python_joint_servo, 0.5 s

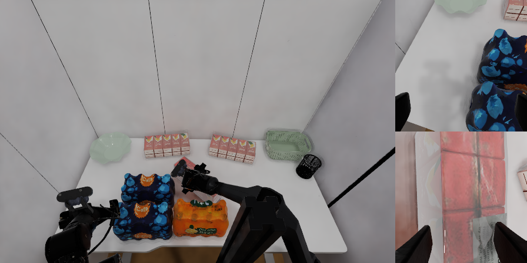R joints 56 126 -97 -38 56 21, 360 37 105, 54 -7 -84, 66 -58 48, 57. L joints 25 25 -41 -6 65 8, 147 347 270, 65 21 -73, 29 -96 -2, 100. Camera -115 51 891, 70 -2 -72, 0 -100 3
right.servo_j([0.975, 2.199, -1.695, -0.664, 0.983, 0.373])
right.gripper.move(0.057)
left.servo_j([0.442, 0.442, -0.708, -0.113, 1.134, 0.147])
left.gripper.move(0.100)

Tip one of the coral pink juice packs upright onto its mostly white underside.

right.servo_j([0.971, 2.194, -1.703, -0.671, 1.012, 0.382])
right.gripper.move(0.058)
